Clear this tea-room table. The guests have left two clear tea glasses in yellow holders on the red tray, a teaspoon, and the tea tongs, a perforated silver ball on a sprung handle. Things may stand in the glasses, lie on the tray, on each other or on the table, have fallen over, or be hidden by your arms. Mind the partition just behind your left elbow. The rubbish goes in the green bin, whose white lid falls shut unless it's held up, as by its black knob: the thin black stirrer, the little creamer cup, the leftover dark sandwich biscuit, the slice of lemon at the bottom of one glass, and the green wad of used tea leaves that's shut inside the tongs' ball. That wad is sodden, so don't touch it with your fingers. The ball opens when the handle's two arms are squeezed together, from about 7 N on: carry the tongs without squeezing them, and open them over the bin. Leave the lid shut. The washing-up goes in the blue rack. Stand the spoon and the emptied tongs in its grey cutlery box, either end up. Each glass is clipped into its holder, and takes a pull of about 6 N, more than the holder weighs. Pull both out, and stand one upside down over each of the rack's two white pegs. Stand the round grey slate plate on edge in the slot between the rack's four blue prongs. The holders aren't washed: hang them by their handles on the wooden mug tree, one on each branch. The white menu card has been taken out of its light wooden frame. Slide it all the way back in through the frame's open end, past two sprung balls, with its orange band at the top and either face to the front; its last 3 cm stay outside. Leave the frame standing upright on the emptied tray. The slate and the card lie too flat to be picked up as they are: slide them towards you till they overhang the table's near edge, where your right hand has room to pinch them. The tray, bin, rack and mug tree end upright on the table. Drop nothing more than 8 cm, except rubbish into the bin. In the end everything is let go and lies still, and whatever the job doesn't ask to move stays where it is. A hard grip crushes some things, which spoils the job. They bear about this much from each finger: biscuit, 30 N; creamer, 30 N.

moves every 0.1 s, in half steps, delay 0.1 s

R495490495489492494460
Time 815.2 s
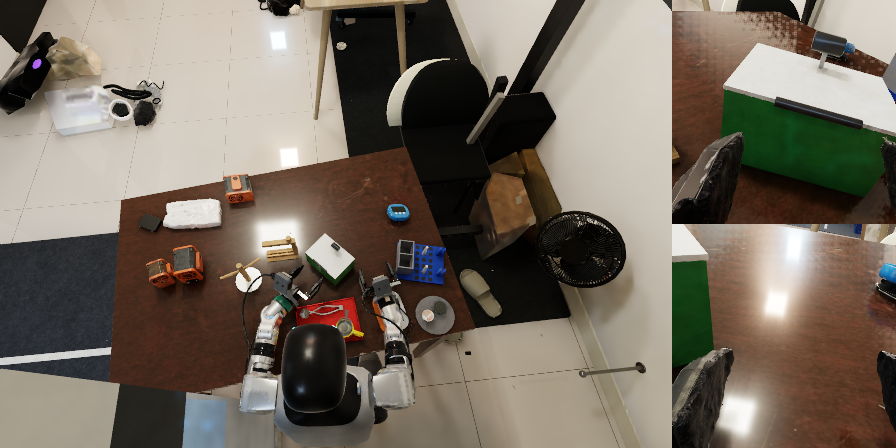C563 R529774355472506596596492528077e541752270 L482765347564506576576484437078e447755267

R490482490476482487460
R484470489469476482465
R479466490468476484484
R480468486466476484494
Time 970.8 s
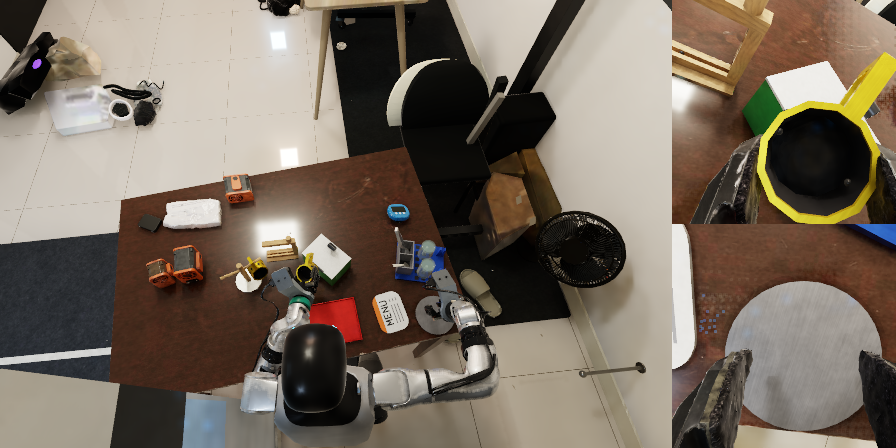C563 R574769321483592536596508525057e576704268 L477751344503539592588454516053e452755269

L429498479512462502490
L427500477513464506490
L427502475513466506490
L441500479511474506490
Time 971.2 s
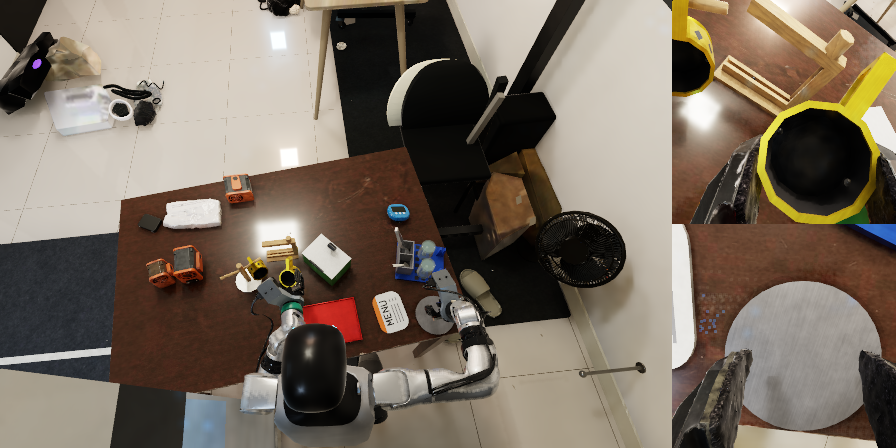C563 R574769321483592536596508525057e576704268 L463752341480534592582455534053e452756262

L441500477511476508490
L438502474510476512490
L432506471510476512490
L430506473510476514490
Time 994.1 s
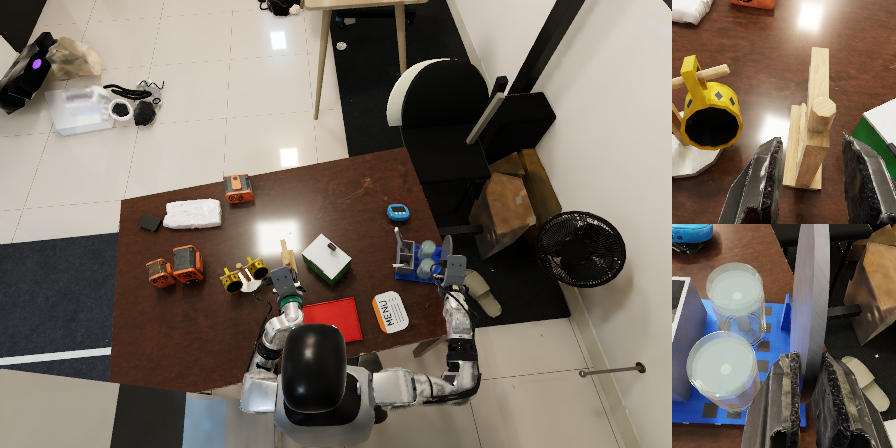C563 R582755348512547587599500487006e572728265 L463750344478540589597499525034e450754275

R500520502
R498520502
R498520502
R498520502
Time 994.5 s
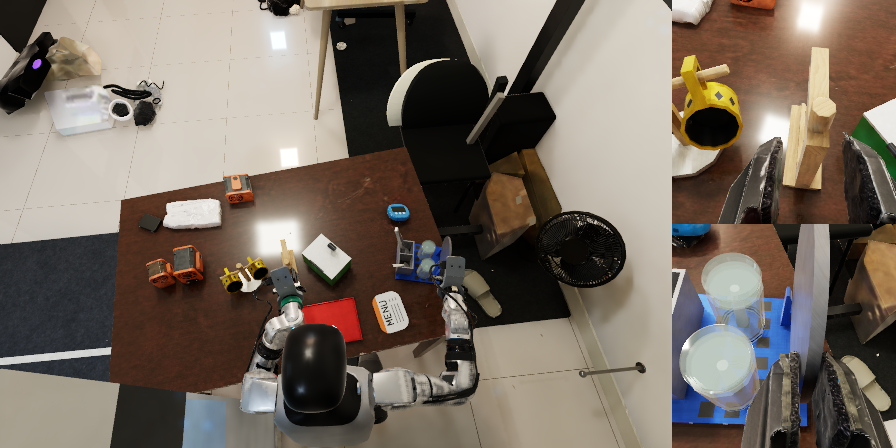C563 R582758348512547587599500487006e571730265 L463750344478540589597499525034e450754275

R500518502
R500520500
R498520500
R498520502
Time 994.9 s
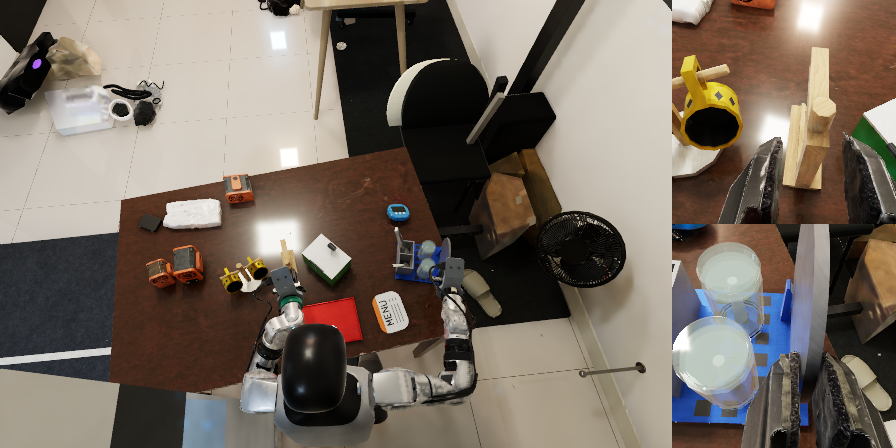C563 R582761348512547587599500487006e570731265 L463750344478540589597499525034e450754275

R498520502
R498520502
R498520500
R496518499
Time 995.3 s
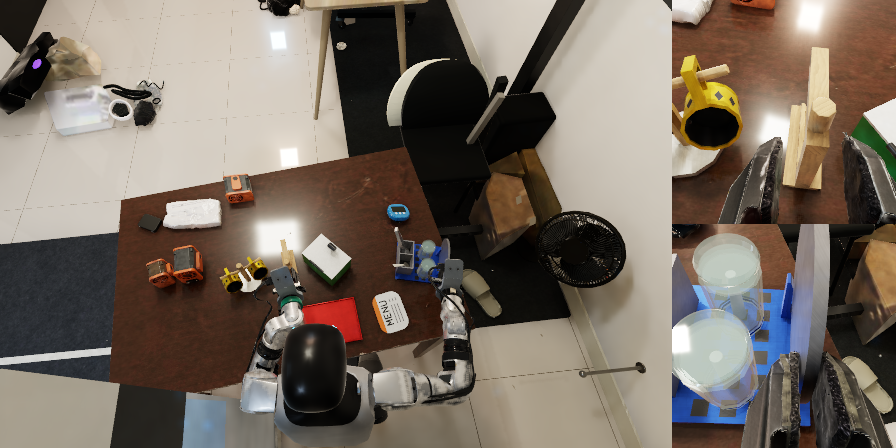C563 R582762349512546588599500487006e570732265 L463750344478540589597499525034e450754275

R500500500500500500495
hold
hold
hold
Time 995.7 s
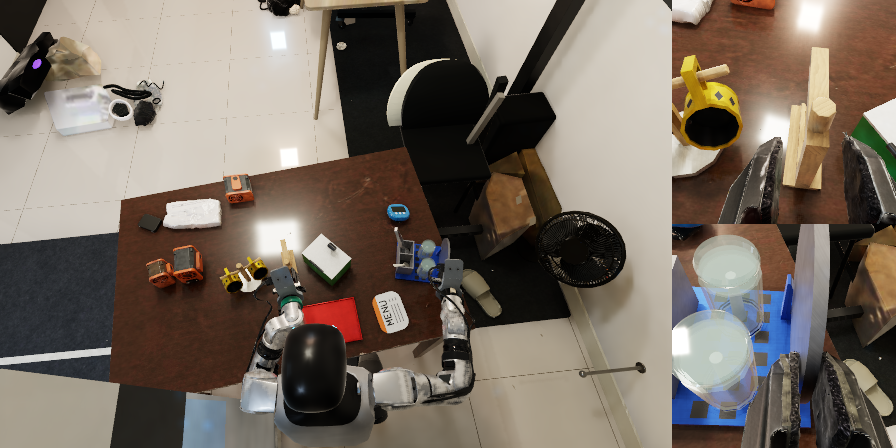C563 R582762349512546588599500487006e570732266 L463750344478540589597499525034e450754275

hold
R500502500500500500516 L497508518498498500500
R500502500500500500516 L496516536496494499500
R498504500500500500513 L493522550496492499500
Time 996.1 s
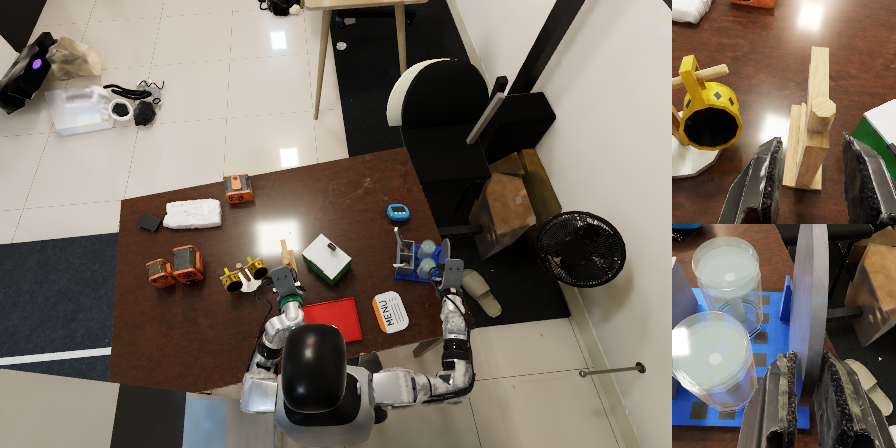C563 R583761349512545588599500487013e570732266 L463751345477541589597499525034e450753276

R498508498 L489522549496490499500
R498506498 L491516537496492499500
R498506500 L493510527498494500500
R495498481 L493504515
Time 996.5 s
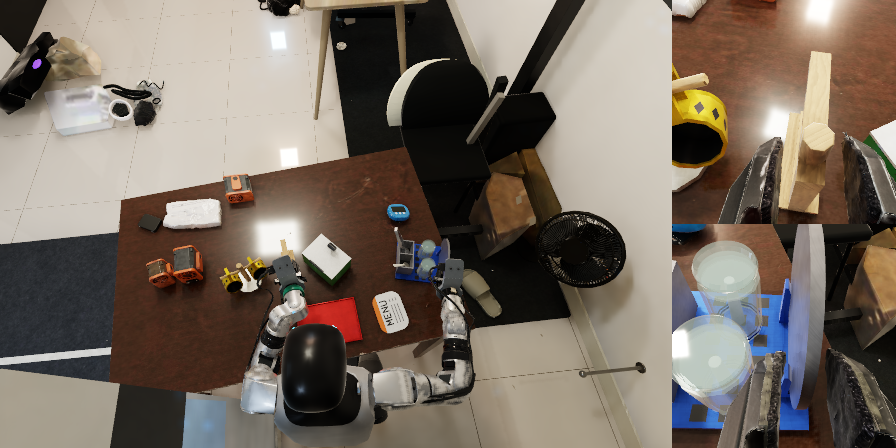C563 R583761349512545589599500487020e570732264 L463755352474544586596500529034e451752280

R493488462 L494498509
R490474453 L497494506502498500472
R489460459 L495494505502498500472
R472480464492490501500 L495494505502498500484
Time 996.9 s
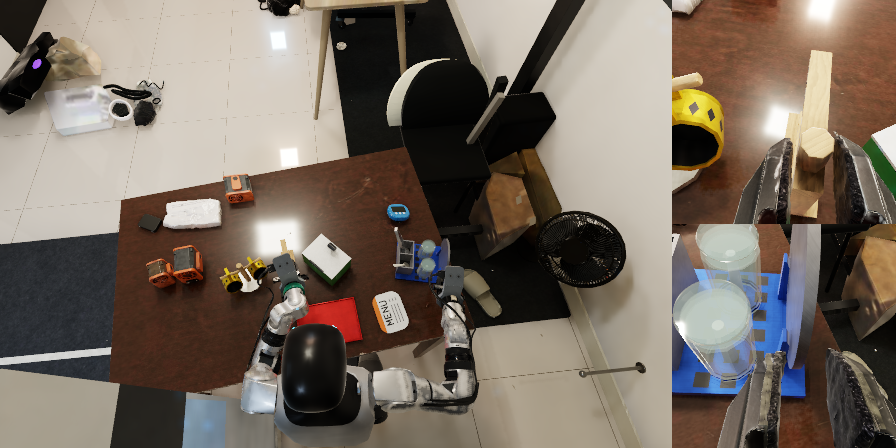C563 R582760341513547588599498487020e571730259 L463755353474544586596500529016e451752281

R455504465480482500500 L497494504502498500492
R443520465471476501500 L497494504502500500492
R442532461467474502500 L498496502502500500492
R440534461465474502500
